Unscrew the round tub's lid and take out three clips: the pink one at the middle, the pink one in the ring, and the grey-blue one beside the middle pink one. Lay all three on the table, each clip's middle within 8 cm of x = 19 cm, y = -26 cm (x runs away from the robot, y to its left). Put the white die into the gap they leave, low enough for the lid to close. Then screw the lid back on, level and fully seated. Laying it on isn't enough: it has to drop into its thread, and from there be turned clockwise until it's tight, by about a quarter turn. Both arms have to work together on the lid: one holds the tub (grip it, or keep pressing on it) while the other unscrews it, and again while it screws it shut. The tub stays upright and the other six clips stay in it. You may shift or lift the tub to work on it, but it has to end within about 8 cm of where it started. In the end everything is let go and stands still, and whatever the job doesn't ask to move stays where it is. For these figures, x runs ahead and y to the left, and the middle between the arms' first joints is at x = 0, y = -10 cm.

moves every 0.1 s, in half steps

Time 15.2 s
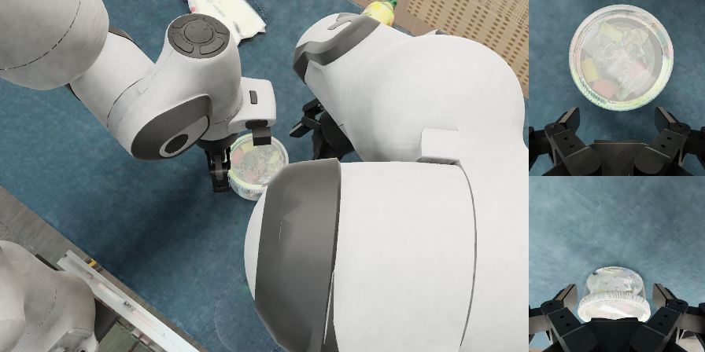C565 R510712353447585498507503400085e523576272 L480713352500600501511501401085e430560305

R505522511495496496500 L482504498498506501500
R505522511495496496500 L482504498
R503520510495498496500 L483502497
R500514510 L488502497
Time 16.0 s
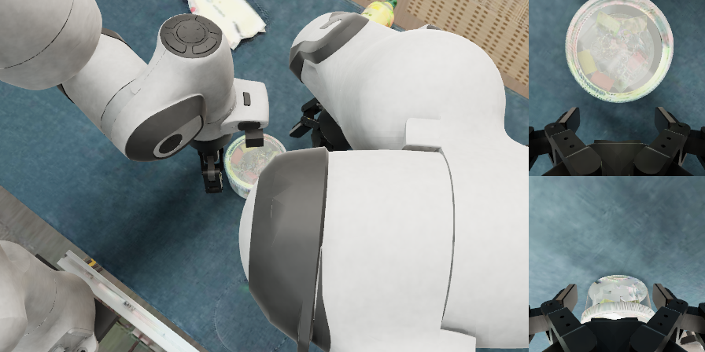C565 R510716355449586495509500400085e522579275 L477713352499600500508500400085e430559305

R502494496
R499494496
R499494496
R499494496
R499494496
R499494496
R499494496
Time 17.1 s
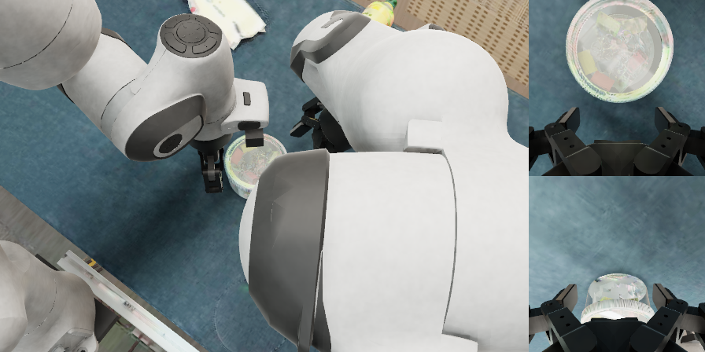C565 R510715354449586496508500400085e522578274 L477713352500600500508500400085e430559305

hold
hold
hold
hold
R499502498500500500471 L509500499500500500471
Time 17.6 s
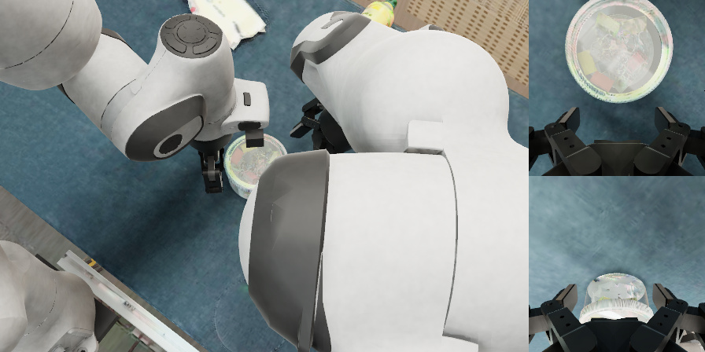C565 R510715354449586495508500400085e522578274 L477713352500600500508500400084e430559305

R498502497500500500471 L515500497500500500471
R493502497500500500471 L519500499500498500472
R490502497500500500486 L520500500500498500487
R487500499 L522500504
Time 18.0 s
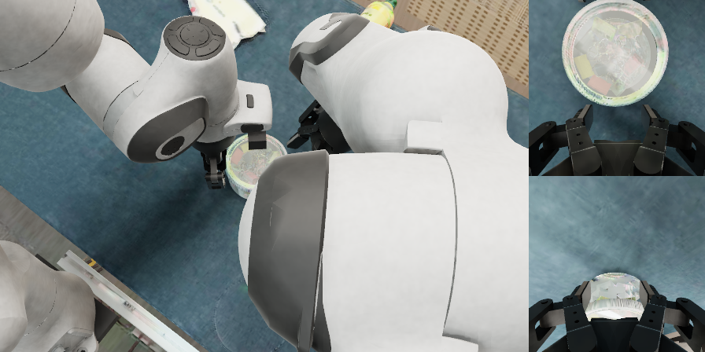C565 R510715353449586495509499400056e522578274 L479713351500600500507500400056e430559305

R486500500 L522502504
R486500500 L522504504
R486500500 L524504503
R484502502 L524506503
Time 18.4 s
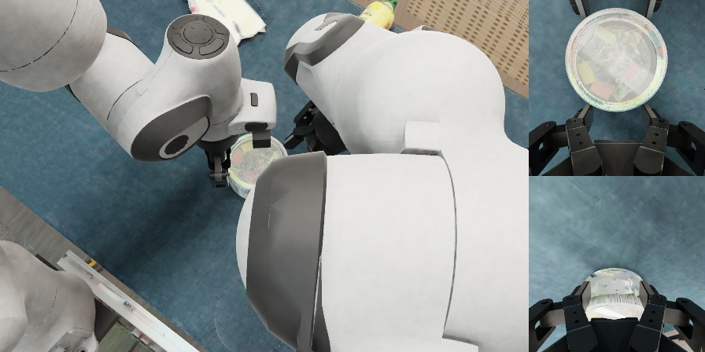C565 R508715353448585495509499400056e522578274 L480712351501600501507501400056e430559305

R484502502 L524508503
R485502503 L524508503
R487502502 L524508503
R487480502 L524484503
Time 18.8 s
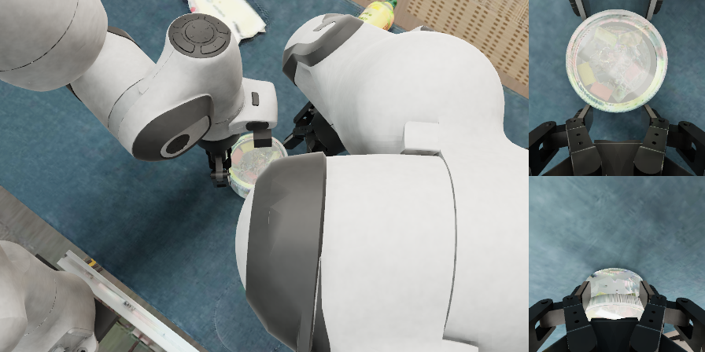C565 R508715353449586495509499400056e522578273 L481712351500600500507500400056e429559304

R487458502 L524458503
R477442506502504499500 L514438510500500500500
R467432509500506497500 L503422518500504497500
R442444519499514496500 L478432535504514492500
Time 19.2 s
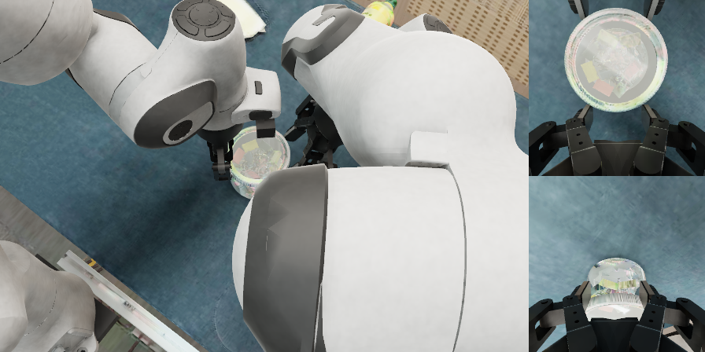C565 R508708354450587497506500400056e521575270 L481706353500600498507498400056e425558302

R420460530501520494500 L454448550503522488500
R421480527501516494500 L454468545503520490500
R412498528500518493500 L446486546502522489500
R410506529500522493500 L446494548502524489500
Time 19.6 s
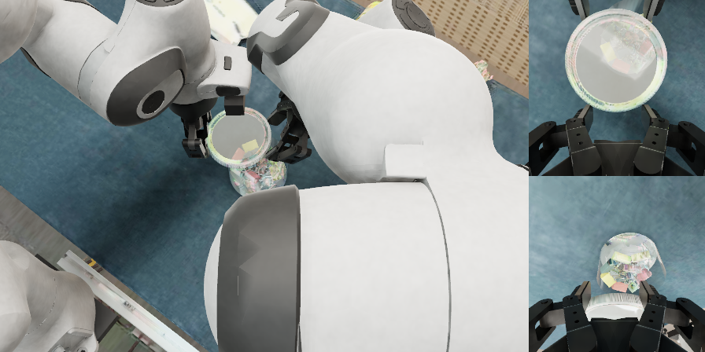C565 R499703359454589502496500400056e518573267 L472702360504600499496499400056e417557299

R424508527498520494500 L460494543502522489500
R420508532500522493500 L456496549501522487500
R416508538500524493500 L454496553501524484500
R427510535501520494500 L463496548502520486500
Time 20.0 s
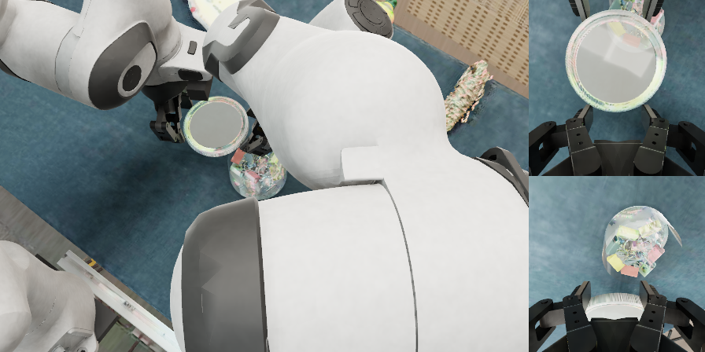C565 R490703362458591506484500401056e513573267 L463703367510599497485498401056e415557301

R420512540500520493500 L460496553501522487500
R418514546499522491500 L456498559501524487500
R429516546497520492500 L467498553500520490500
R421522551497520492500 L461504559499522491500
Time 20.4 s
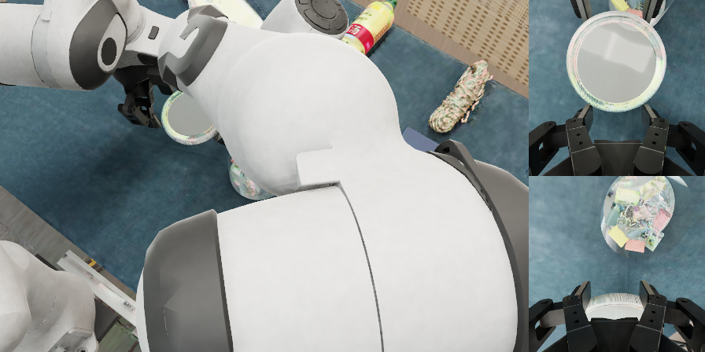C565 R480702365463592510473500404056e509573267 L454702373517599496474501404056e412558303

R419528555497522492500 L458510565496524491500
R427530552499520491500 L466512559495522493500
R423542555499520491500 L461530559495522496500
R425552556499520491500 L461542559494522499500
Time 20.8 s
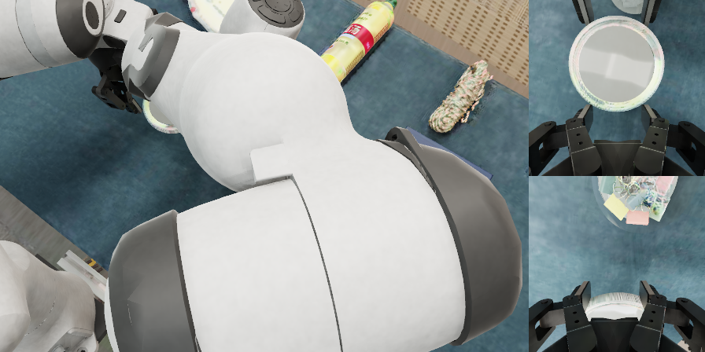C565 R472704370468594512462499407056e504576270 L447703380523597493464502407056e415558307

R437548550498514494500 L475540547494518502500
R453560541501508494500 L488554535495512506500
R468564535 L502560523496506505500
R478566528 L509562516496504505500
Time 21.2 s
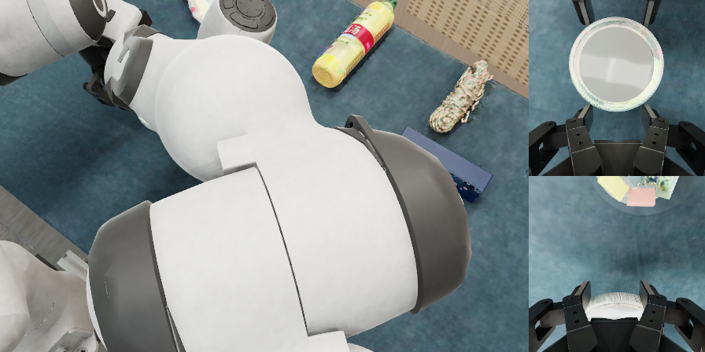C565 R468710372471595513458499409056e500581274 L443709384524597491459502409056e424561314

R479560525 L509554513496504505500
R474552526 L507548513497504507500
R473542527 L505542514
R473536527 L505536514
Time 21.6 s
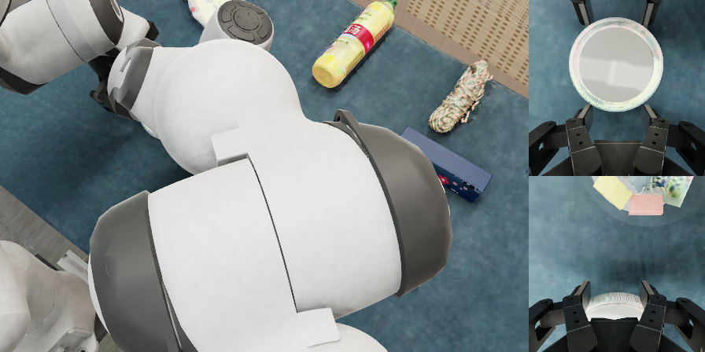C565 R468716372472595512457499410056e499584277 L444715384522597490458500409056e432564319

R473528527 L505526514
R473526527 L505524514
R474526526503500505500 L505524514
R474530526503500505500 L507526513
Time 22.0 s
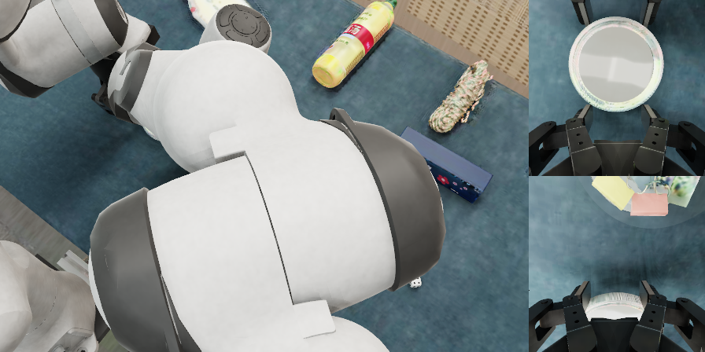C565 R468718372473595512457499410056e499585278 L444718384522597490458500409056e434565321

R474532526503500505500 L507530513
R474528526503500505500 L507526513
R474524526503500505500 L507520513
R474518526505500507500 L507516513
